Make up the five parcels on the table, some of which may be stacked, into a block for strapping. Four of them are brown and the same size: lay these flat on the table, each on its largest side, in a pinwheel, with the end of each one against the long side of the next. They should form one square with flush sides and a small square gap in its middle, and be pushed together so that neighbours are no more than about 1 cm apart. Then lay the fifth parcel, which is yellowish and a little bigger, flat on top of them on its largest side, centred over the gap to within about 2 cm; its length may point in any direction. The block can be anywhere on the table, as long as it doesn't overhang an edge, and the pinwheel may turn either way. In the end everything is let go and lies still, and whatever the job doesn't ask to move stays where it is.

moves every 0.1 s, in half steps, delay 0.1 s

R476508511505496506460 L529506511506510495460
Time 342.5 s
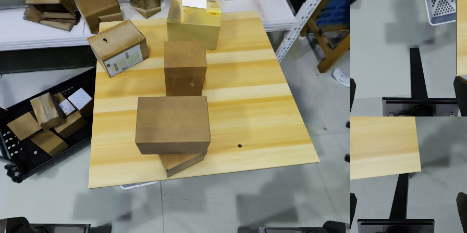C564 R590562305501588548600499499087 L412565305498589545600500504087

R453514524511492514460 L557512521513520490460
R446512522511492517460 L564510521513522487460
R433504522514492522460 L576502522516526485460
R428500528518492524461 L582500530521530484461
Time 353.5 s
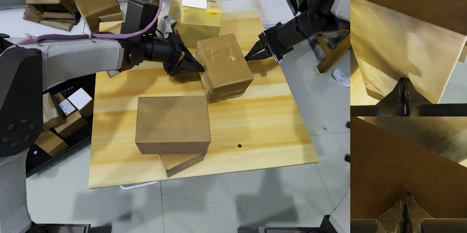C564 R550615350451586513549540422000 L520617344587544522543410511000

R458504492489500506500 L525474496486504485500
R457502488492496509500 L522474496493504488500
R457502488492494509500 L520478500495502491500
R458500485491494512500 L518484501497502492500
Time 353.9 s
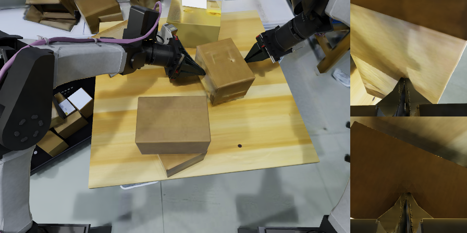C564 R550618351455589511546534418000 L521619342589541517538410519000

R456502483491494512500 L517490499498500494500
R458502482491494512500 L516494501496500495500
R457500480491492512500 L514494499
R456500479491492512500 L514494499
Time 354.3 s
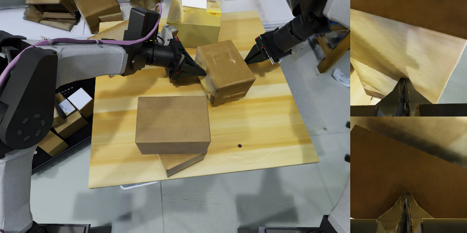C564 R551620351456589510546532417000 L521619342590540516537409520000

R455498482493492513500 L514492499
R455494482493492513500 L514490502
R455494482493492513500 L514490502
R455492482495492514500 L514490502
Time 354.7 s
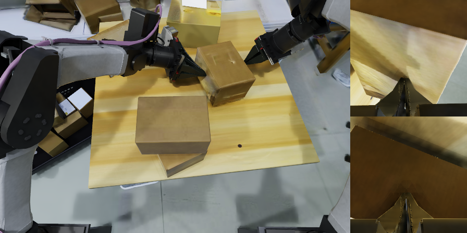C564 R551621350457590510546531417000 L521620342590541516537410521000

R455490482495492514500 L514488502
R457490480493492513500 L514488502
R455488482495492514500 L514488502
R455488484495492514500 L514488502
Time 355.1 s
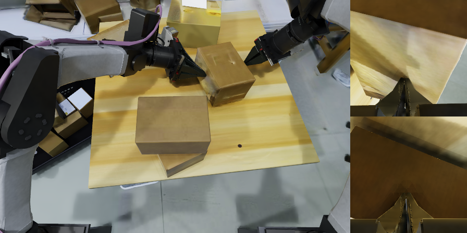C564 R551621350457590509546531417000 L521620342590540515537410521000

R456488483495492514500 L514488502
R451502482494490515500 L522506498503496498500
R445516482491490515500 L529524495506494498500
R448516482491490515500 L528528494503494500500
R450512481493490513500 L527526492497494502500
R471490495500494510500 L518506494498498501500
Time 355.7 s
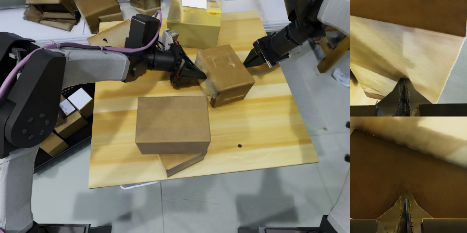C564 R551624351458590509546529416000 L522623342591538517535408519000

R492476509508498504500 L510492497
R505478516508498504500 L495486491502500499500
R520482525508498504500 L479480483
R525456526506496505500 L476442486505502496500
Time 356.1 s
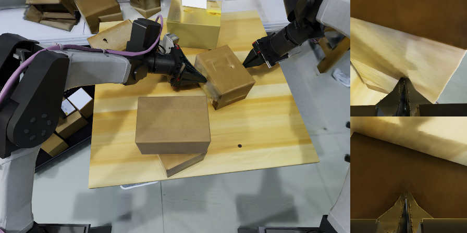C564 R551625352458590510546530417000 L522625340590539516536409520000

R528434524505496504500 L476394496511502494500
R526416510508500501500 L477372503516500495500
R522408498512502499500 L471380505517496499500
R515414486510502497500 L468410505515494503500
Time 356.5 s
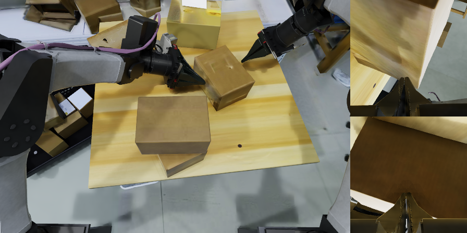C564 R552618352456590506546528416000 L520616335590540514537409520000

R501384466516506495500 L444418490517492512500
R491356443522508493500 L422412477522492521500
R481354414519512492500 L404392468531492524500
R466372397516512495500 L399376467544494524500
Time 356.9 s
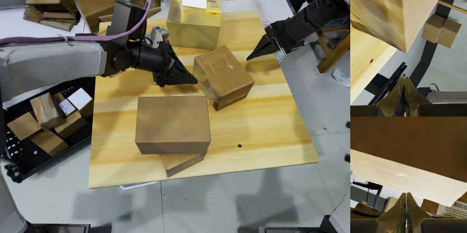C564 R551606345457590510544530416000 L512609329586549513545413521000

R465410406510512497500 L406394467543494522500
R472438418508512497500 L418420470537496522500
R479454428505512496500 L424444471530496522500
R491464449505510496500 L441464485522496518500
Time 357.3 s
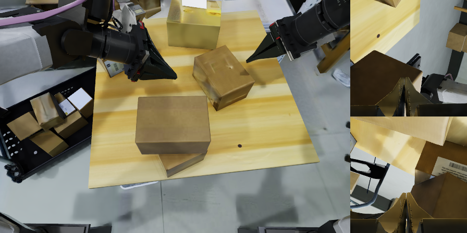C564 R544592330458589516542535416000 L499593321581555521555417508000

R491464449508510497500 L440464481524496517500
R487464441509510498500 L432462472523496520500
R479462425510510500500 L424456461524496522500
R487462444512508499500 L439456477525496516500
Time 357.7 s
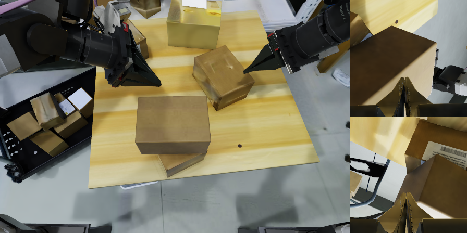C564 R540589320458589517539535415000 L491590314575562523563422503000

R486472443510508500500 L439470471525498519500
R482486438508510501500 L435488459520498522500
R478494429507510502500 L431494450520500525500
R487486447507510502500 L443486469520500520500
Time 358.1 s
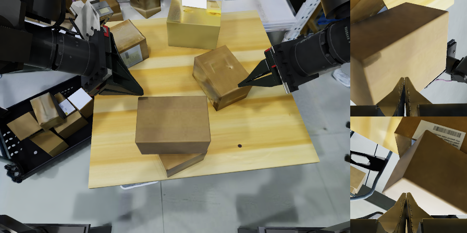C564 R535587308456587522537539416000 L482586304569567526570429495000

R489496463507510502500 L457500480518502519500
R490512475506508501500 L467516487512502519500
R490520475502506499500 L473524485508502519500
R494514479502506499500 L477516487508502517500
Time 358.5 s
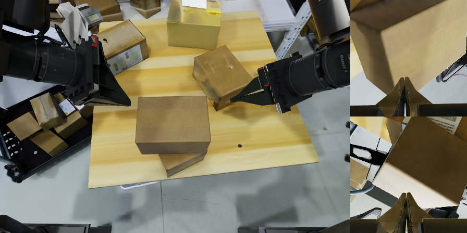C564 R531589303455586524535541416000 L478588301565571527575434490000

R495506484504506499500 L481508489510500513500
R497502487506506501500 L486504488509502511500
R501500489506506501500 L486502488509502511500
R501500489504504499500 L487502490507500509500
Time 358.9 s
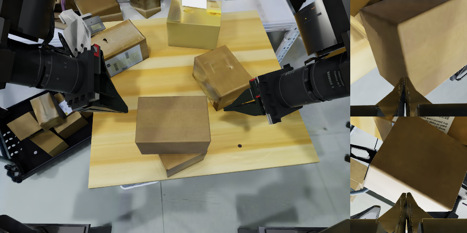C564 R529592300454586523533541415000 L477591300562574527578439488000

R500500490506504498500 L486504488507500509500
R500500490506504498500 L486502488507500509500
R505496494506504498500 L488496491508500507500
R508492497506504498500 L489494496506498505500
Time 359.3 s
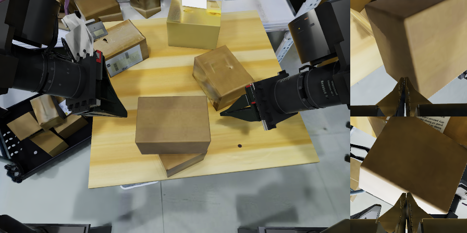C564 R528594298454586523533541415000 L476593298560576527580442486000

R508490501506504498500 L489492496505498504500
R508490501506502498500 L490492497
R508490501506502498500 L490490497
R507490499506502498500 L490490497
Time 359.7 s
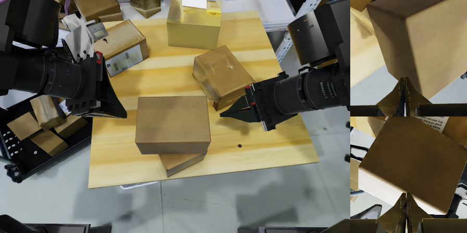C564 R527594298454586523532540415000 L476593298559576527580442485000

R507490499506502498500 L492490496
R508490501506502498500 L492490496
R508490501509502498500 L490490497
R508490501508502497500 L490490497
R509490498506502498500 L490490497
R509490498506502498500 L492490496
R509490498506502498500 L492490496
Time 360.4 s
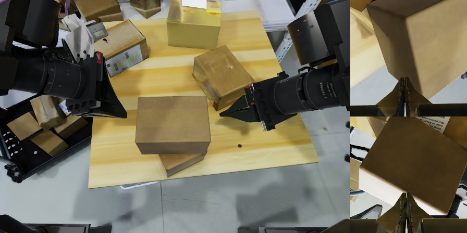C564 R527594298454586524532541415000 L476593298559576527580442485000

R509490498506502498500 L493490498
R509490498506502498500 L493494498
R509490498506502498500 L494494499
R507492499 L494494499
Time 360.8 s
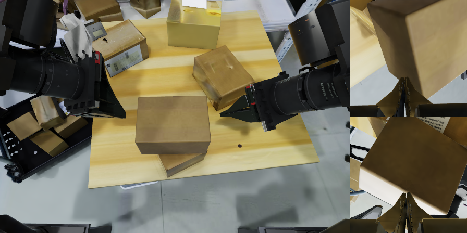C564 R528593298454585525532542415000 L476593298559576527581443485000

R506498501 L494494499
R504500499 L494494499
L494494499
L494494499
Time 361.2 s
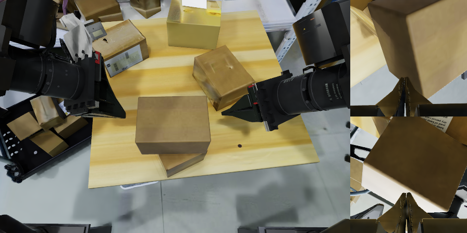C564 R528592298454585526532543416000 L475593298559576528581443485000

L497494500
hold
hold
hold
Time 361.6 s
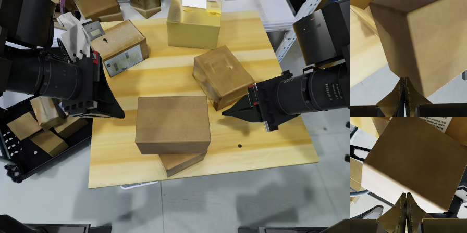C564 R528592298455585526532543416000 L475592298558576528581444485000

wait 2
R493524501 L504522499500498500500
R487546500 L507546499497498500500
R479564499496500498500 L516566498493498501500
R476568498493502498500 L519574498490496503500
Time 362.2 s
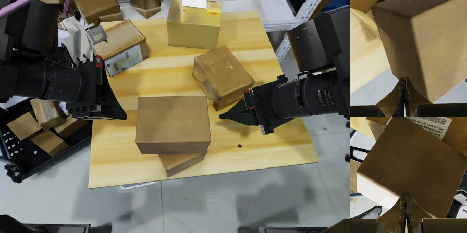C564 R527598298455585527533544416000 L476597298559576529581444484000

R467548500494502499500 L530554499490498500500
R463534501494502499500 L536538500490498500500
R460508498495498506500 L538512496492500493500
R461494495494494512500 L537496492491502489500
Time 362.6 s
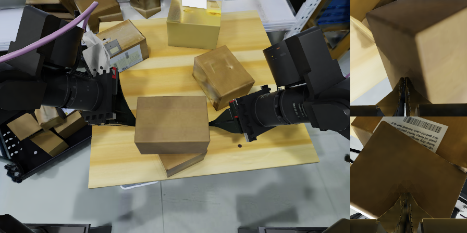C564 R522603297455585526533543416000 L480602298558576528581444484000

R461478495497492515500 L536482495493504485500
R455464497499490518500 L541468494494506482500
R459440499500490520500 L540450496495508481500
R463418501503488520500 L543432500496508482500
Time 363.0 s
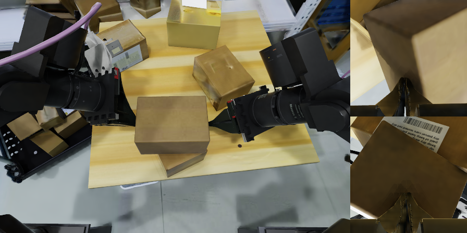C564 R522603297455585526533543416000 L481602298558576528581444485000

R481396512502478522500 L562406502498498481500
R500388523501468524500 L582392502499488483500
R516408533504462525500 L602410507499482483500
R524436534506458528500 L610438511496478482500
